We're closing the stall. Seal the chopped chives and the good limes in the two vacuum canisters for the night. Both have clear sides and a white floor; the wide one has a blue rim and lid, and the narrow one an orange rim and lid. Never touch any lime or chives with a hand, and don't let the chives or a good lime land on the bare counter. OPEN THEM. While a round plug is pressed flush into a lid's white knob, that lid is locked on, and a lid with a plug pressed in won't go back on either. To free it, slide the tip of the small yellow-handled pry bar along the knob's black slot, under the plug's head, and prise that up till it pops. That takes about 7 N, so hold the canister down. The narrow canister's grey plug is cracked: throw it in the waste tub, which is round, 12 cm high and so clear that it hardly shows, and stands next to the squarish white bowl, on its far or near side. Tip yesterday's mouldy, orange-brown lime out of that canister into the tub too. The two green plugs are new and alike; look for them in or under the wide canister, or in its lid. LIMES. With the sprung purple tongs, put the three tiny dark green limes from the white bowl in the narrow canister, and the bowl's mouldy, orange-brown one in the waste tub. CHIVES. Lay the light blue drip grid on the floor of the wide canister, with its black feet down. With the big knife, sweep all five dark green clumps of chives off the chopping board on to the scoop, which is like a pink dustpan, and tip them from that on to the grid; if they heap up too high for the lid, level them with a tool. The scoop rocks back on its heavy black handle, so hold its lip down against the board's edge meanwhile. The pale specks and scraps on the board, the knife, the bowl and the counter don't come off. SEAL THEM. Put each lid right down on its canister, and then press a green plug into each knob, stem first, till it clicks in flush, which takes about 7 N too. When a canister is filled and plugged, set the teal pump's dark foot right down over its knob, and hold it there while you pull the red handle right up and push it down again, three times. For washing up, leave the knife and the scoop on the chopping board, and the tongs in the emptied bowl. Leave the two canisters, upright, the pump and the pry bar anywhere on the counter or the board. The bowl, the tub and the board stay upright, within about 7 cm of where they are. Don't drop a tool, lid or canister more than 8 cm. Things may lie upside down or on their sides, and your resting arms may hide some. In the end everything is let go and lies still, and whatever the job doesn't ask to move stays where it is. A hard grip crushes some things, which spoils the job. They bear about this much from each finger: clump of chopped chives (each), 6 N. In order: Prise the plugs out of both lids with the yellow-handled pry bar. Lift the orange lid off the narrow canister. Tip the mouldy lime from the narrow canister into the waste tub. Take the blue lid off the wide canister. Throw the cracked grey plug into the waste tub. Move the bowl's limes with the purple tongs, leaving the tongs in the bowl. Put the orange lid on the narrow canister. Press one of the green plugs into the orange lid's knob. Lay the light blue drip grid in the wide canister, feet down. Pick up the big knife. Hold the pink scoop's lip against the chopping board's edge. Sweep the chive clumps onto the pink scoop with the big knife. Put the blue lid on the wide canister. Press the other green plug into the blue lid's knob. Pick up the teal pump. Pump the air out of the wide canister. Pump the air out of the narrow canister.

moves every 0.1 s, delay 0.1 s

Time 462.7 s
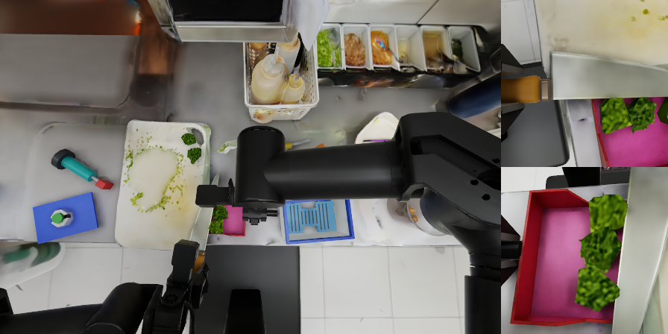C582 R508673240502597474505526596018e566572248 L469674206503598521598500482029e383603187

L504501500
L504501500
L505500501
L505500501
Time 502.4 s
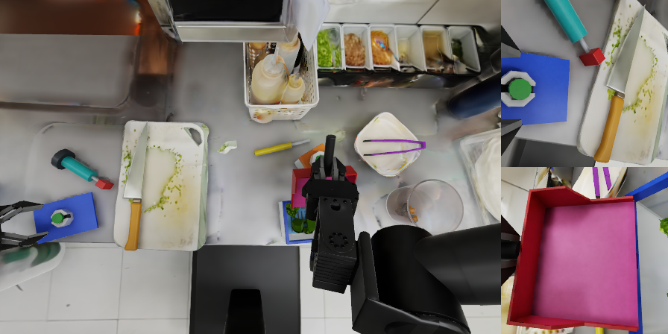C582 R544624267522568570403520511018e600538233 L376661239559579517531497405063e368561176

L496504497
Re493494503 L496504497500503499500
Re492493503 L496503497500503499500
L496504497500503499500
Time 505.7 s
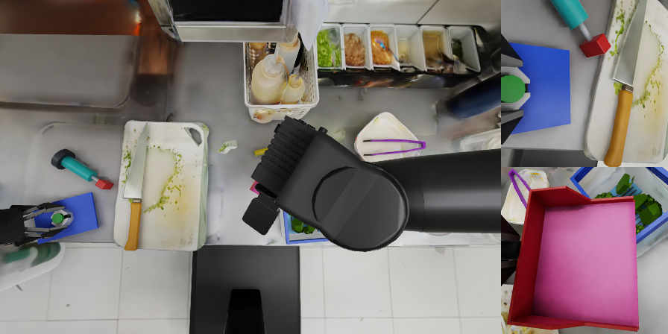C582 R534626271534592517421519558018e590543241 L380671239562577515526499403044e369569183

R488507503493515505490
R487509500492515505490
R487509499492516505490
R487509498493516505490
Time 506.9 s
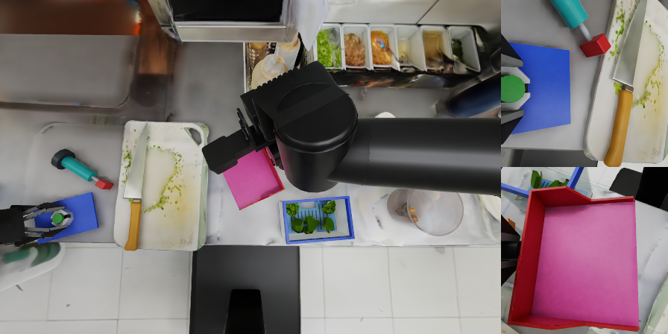C582 R522635270516597482461523589018e581555246 L380671239562577515526499403044e369569183

R490507494498510503490
R488507494498512503490
R489507494498510503490
R489507494498510503490
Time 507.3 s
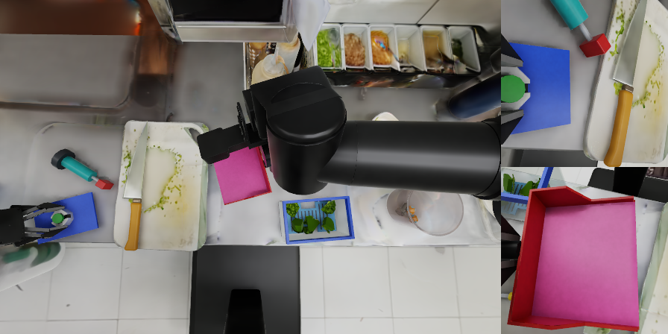C582 R518637269509597478475524594018e580560246 L380671239562577515526499403044e369569183

R488508493498512503490
R487509492499512503490
R487508491499511503490
R487508491498511504490
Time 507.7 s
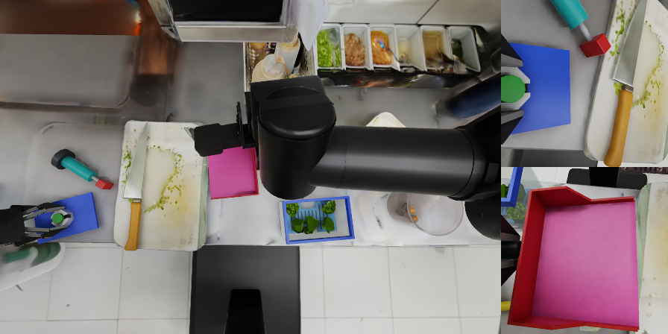C582 R514640267501597477491524597018e578567246 L380671239562577515526499403044e369569183

R487508491498511504490
R490506492499508502490
R489506492499508502490
R488506492499510503490
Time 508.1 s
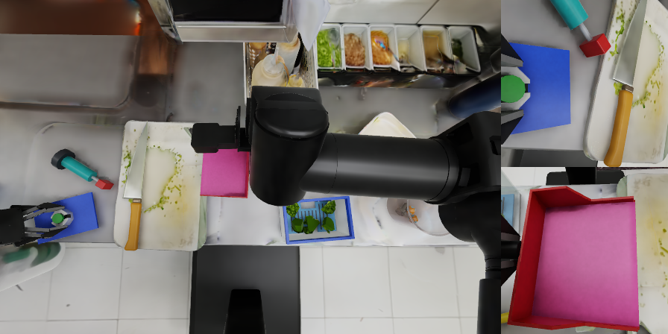C582 R509643264495597476504524597018e576573245 L380671239562577515526499403044e369569183

R487506494499511503490
R490501499500509502490
R490501499500509502490
R488504496500510502490
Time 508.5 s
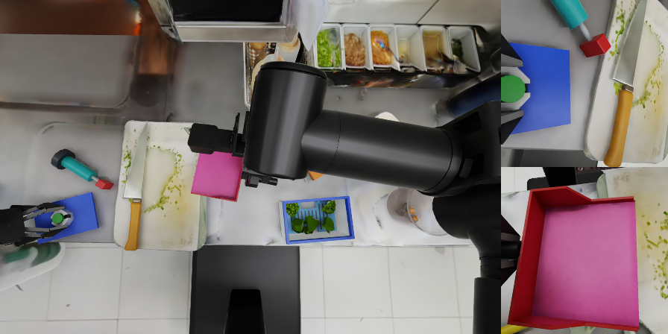C582 R505646261489597477516525595018e574572246 L380671239562577515526499403044e369569183

R487505495500511502490
R490504495499509501490
R490505495499509501490e498503500
R488506494499510502490e500501500
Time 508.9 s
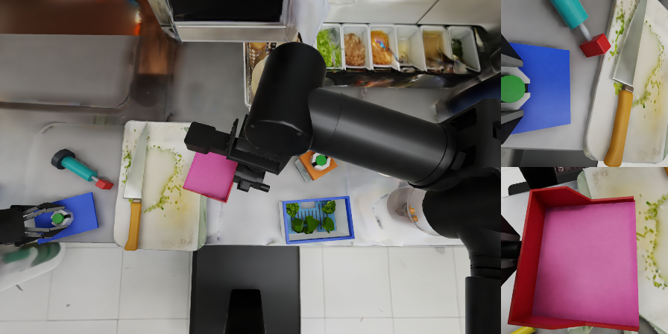C582 R501647259484596479529525592018e572574246 L380671239562577515526499403044e369569183

R489507495499510501490
R492505496500508501490
R491505495500508501490
R490507493499509501490e503491501
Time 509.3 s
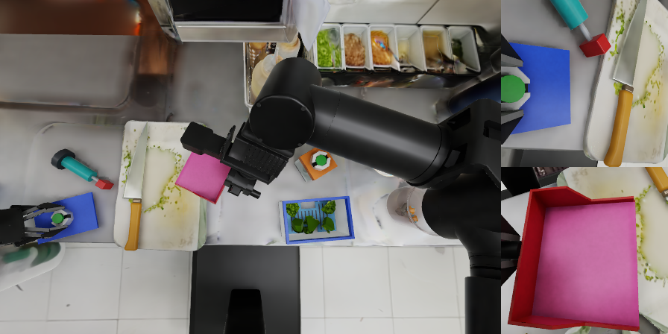C582 R496649257480596481540525588018e572574246 L380671239562577515526499403044e369569183

R489508493499510501490e503491502
R494505496501508499490
R492505495500508500490
R489505494500509501490
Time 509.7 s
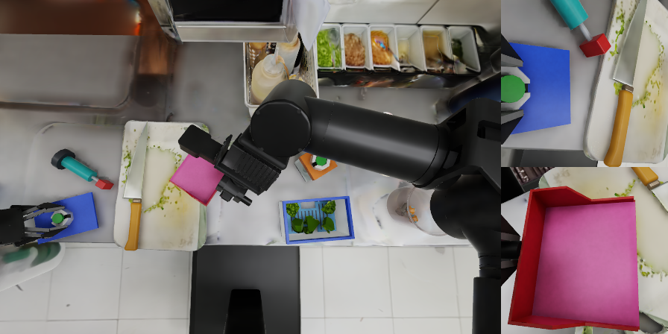C582 R492651255477596484551526582018e573573246 L380671239562577515526499403044e369569183

R489506492499509501490
R490506491499508501490
R489506492499508500490
R489506491499508500490
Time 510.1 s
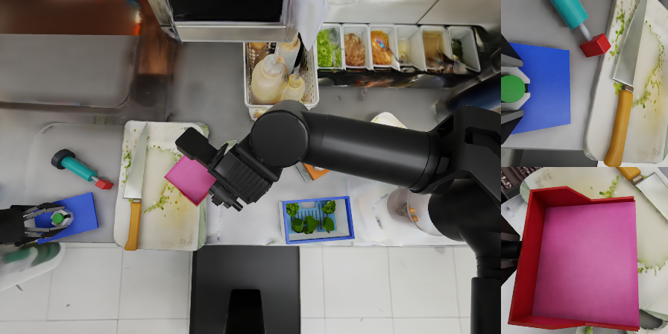C582 R487653253474596487561526575018e573575246 L380671239562577515526499403044e369569183

R488506491500508501490
R488506490499508501490
R493504493499505500490
R492504494499505500490
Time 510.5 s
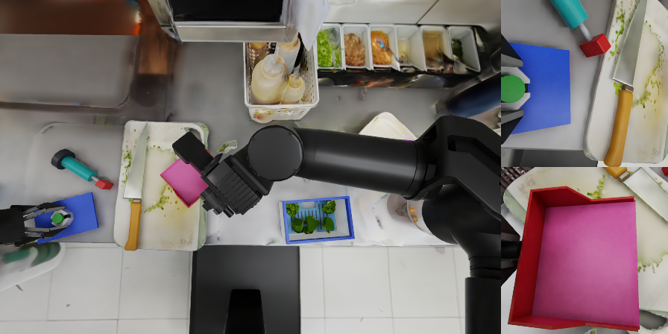C582 R483655250473596491568526568018e573579245 L380671239562577515526499403044e369569183

R488504493499508501490
R487505490499508501490
R488505489499508500490
R490504492499506500490
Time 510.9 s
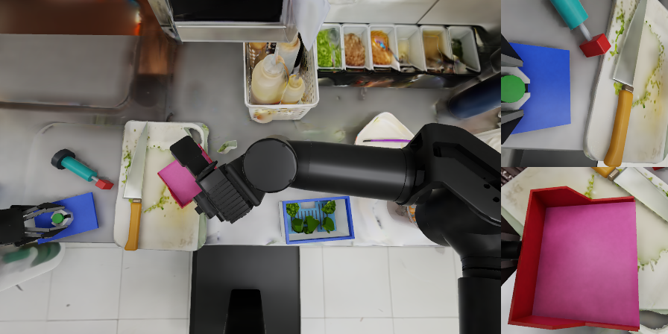C582 R479656248472596494575526560018e572582244 L380671239562577515526499403044e369569183

R490505492499506501490
R489505492500508501490e498517493
R487505490499508501490e496519493
R485504489499508501490
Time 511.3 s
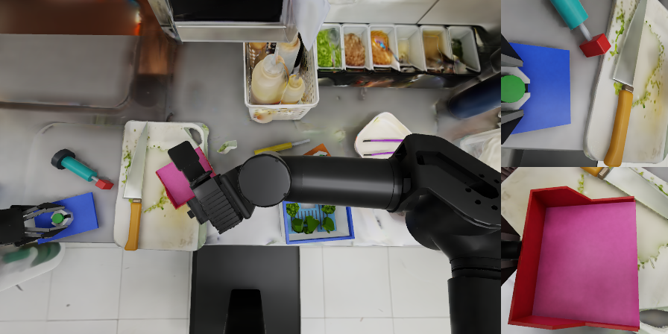C582 R475658246472596497581526552018e571587242 L380671239562577515526499403044e369569183

R489503492499506501490
R489503492499506501490
R488504494500509500490
R486504490499508501490
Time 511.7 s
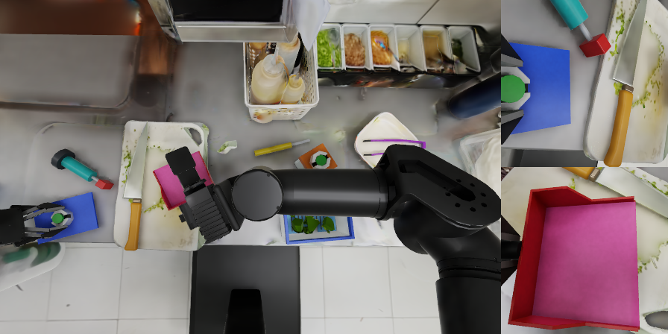C582 R471660244471596500586526543018e569591240 L380671239562577515526499403044e369569183

R487505489499508501490
R490504493500506500490
R490503492499506501490
R489504493500507501490
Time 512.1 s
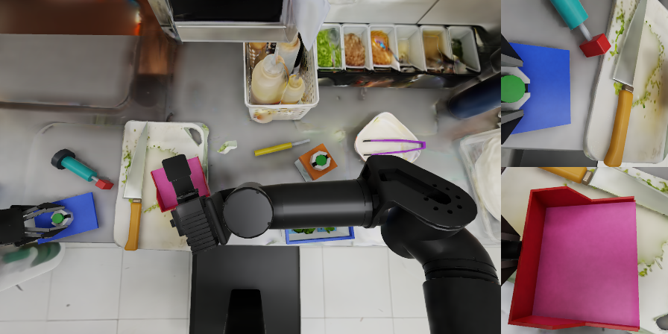C582 R466661241471596503590526534018e566596238 L380671239562577515526499403044e369569183

R489505491499507501490
R489505491499506500490
R491505493499506500490
R491504493500505501490
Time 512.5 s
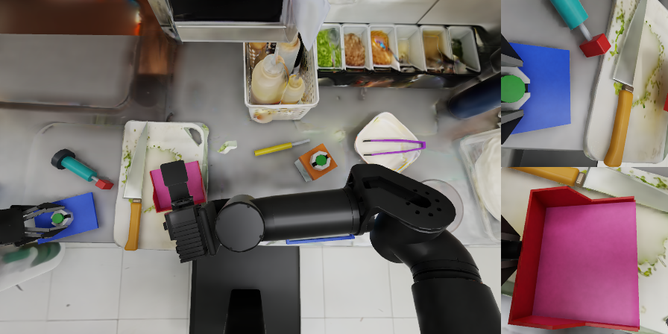C582 R462663239471596506593526525018e564600236 L380671239562577515526499403044e369569183

R496503496500503500490
R497504496
R497506498499502500490
R497507498
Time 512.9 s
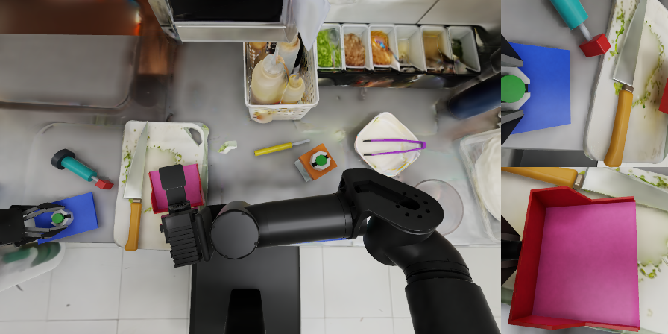C582 R460664238472596507594526522018e562602235 L380671239562577515526499403044e369569183

R498506497500502501490
R498506498
R498506497
R498505499499502500490
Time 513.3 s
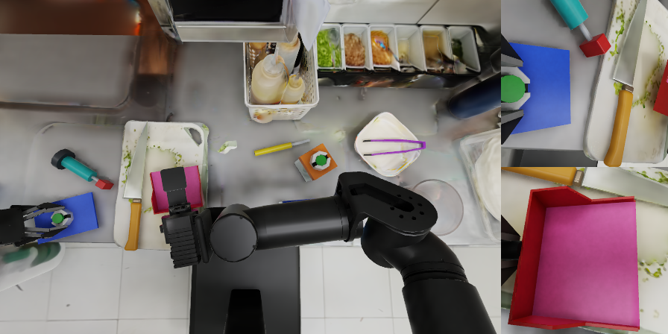C582 R460667237471596508594527520018e561603234 L380671239562577515526499403044e369569183

R498505499
R498505498
R499505498
R499505499
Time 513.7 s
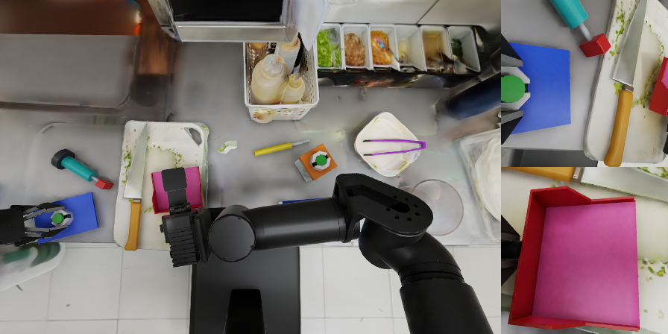C582 R459668237472596507595527519018e560604234 L380671239562577515526499403044e369569183

R499505500
R499505499
R499505498
R500505499
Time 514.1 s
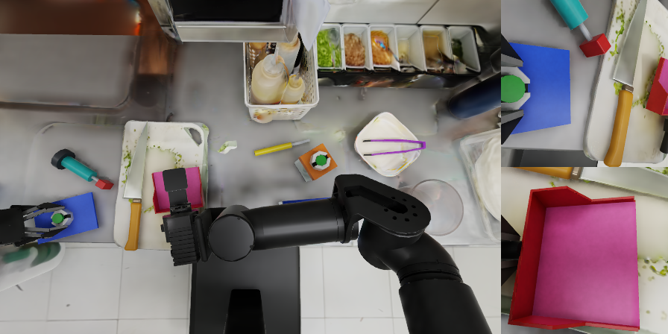C582 R459670237472596507595527518018e560604233 L380671239562577515526499403044e369569183

R500503499500501500519
R500502499500501500519
R499501499500500500516
hold
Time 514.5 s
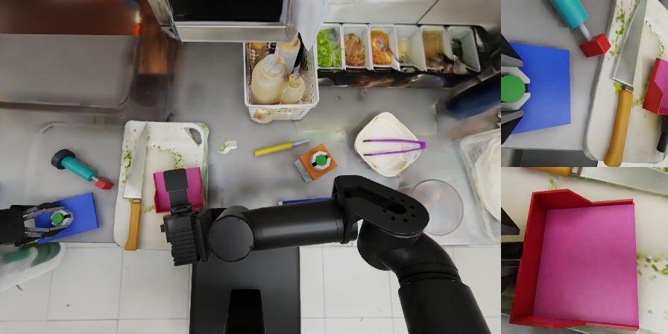C582 R459671237472596508595527518033e560605233 L380671239562577515526499403044e369569183

hold
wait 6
R502494499 L500496500
R504489499 L500491500
R502489500 L499491502
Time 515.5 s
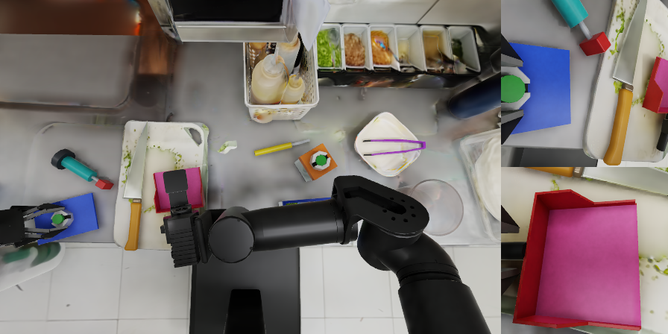C582 R459670236472596508595526518035e560605233 L381671238562577514525498403044e369568183

R502488502 L499490504
R504486501 L500489503
R503488501 L499490503
R505490502 L504490504
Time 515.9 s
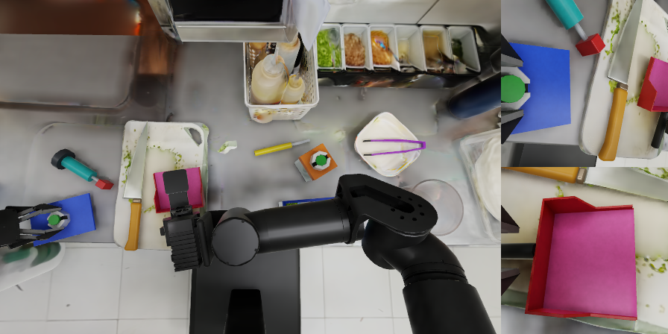C582 R461666236472596508595526518035e562604234 L381668238562577514525498403044e368566181

R508489502501499501500 L509490503
R510488504502499501500 L511488504
R510488503502498501500 L511488504
R510487503502498501500e511488507 L512488505
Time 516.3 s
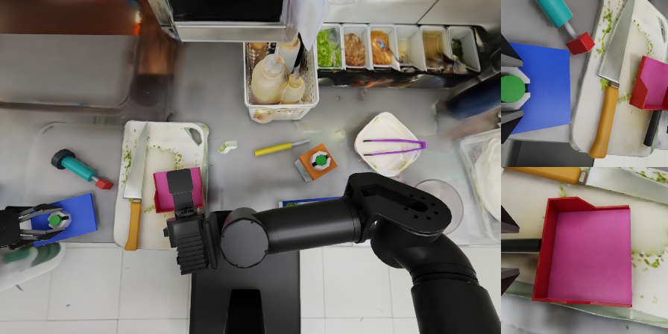C582 R464662236471595508594527520035e566602234 L384664238562577514525497403044e368563178

R510487503503499500500e511487508 L512489504
R510489503503499500500 L511489504501501500490
R510491502502498501500 L511490504
R511491503502498501500 L512491504
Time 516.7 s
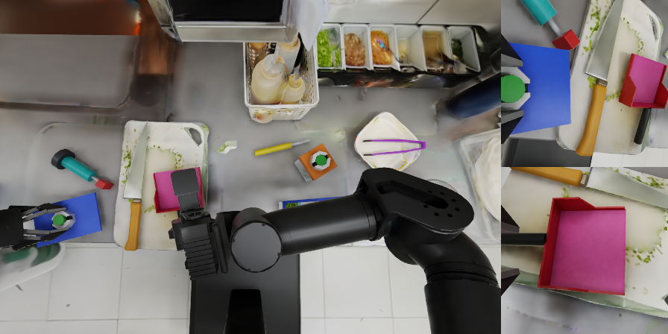C582 R468658236470595510594527522035e570599236 L389661239562578514525497403044e368560175

R511490504503498501500 L513492504
R511490504503498501500 L513492504
R511491504502498500500e512487505 L514491504
R511491504503498500500e512485505 L514492503501501499490
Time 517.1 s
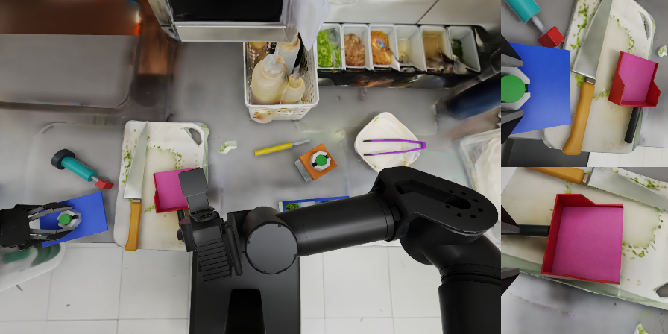C582 R472655237469594512593527526035e576596236 L394659239562578514525497403044e368558173

R512491504503498501500 L513492503
R511492502502498501500 L511493503
R511492503502498500500 L511492504
R510491503503498500500 L513492504
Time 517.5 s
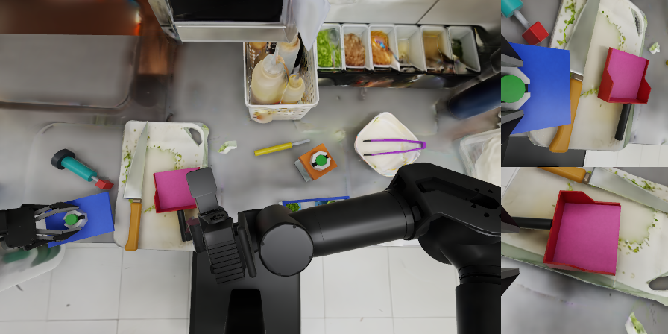C582 R477652237468594514592527529035e580592237 L400657239562577513524497403044e368556171

R511490504503498501500 L514492504502501500490
R511490503503498501500 L514492503
R511490504503498501500 L513492503
R511491503502498501500e512487501 L513492503
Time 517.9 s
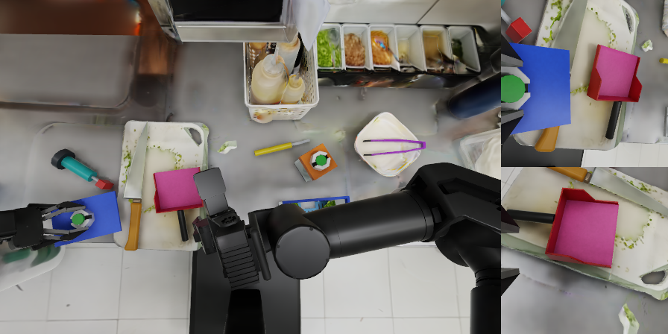C582 R481649238467593516591527533035e585590237 L405655239562577513523498403044e368555170

R511491504503498501500e513486501 L513492504
R511492503503498500500 L512492504501501500490
R510492502 L512492503
R511491503502498501500 L513492503
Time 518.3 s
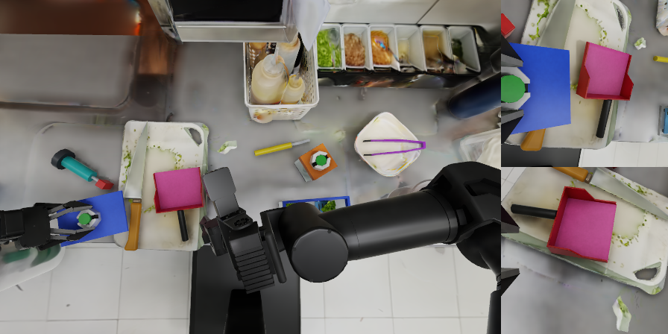C582 R485646239465592518589527536035e590585236 L410653240562577513522498403044e368554169

R511490503503498501500 L514492503
R512490504503498500500 L514492504
R511491503503498501500 L514492503501501499490
R511490504503498501500 L514491503
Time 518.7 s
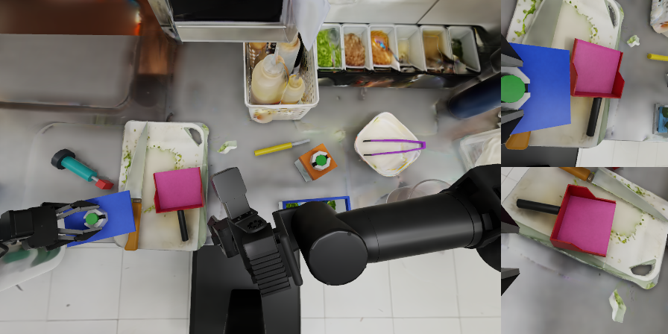C582 R490643239464591520588526539035e595583235 L416651240562577512522498402044e368553168

R511491502502498501500 L513492504
R509491503502499501500 L512492504
R511491503503499500500 L512493503
R511491503503498501500 L513492503501501500490
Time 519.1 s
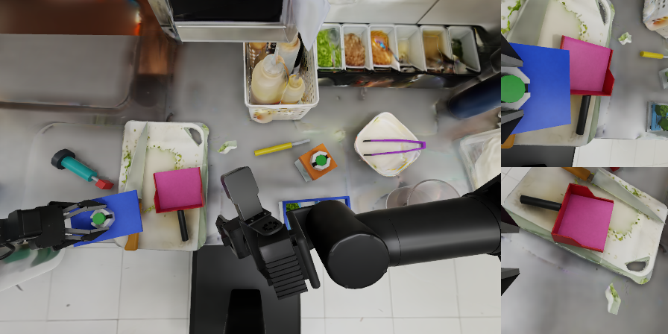C582 R494640240463590522587526542035e600580232 L421648240562577512521498402044e368553168

R512491503503498501500 L514492503
R513491504503498500500 L515492504
R512490504503498501500 L515492503
R512490504503498501500 L515492503
